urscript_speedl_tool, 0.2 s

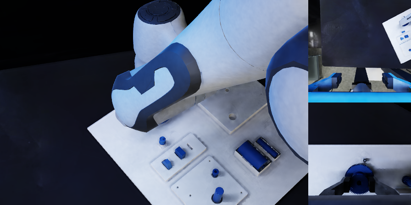R 8 709 463, 0 100 0, 76 0 65, 33. L -269 443 133, 1 100 -4, 97 0 23, 78. Camera 750, 0 83 56, 100 0 0

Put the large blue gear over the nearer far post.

speedl(in_tool([0.000, 0.000, 0.016, 0.00, 0.00, 0.00]), a=5) # right
rq_move(255) # right
speedl(in_tool([0.000, 0.000, 0.000, 0.00, 0.00, 0.00]), a=5) # left
rq_move(0) # left
